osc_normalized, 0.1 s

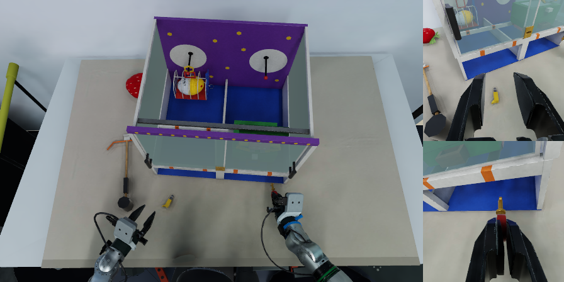R 291 -206 73, 85 18 -49, 5 -96 -27, 8. L 232 181 170, 83 -49 -27, -51 -86 -2, 31. Camera 75 -10 1044, 39 1 -92, -2 -100 -1

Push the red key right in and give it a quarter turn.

[0.008, 0.087, 0.040, 0.103, -0.018, -0.022, 1.00, 0.000, 0.000, 0.000, 0.000, 0.000, 0.000, 0.22]
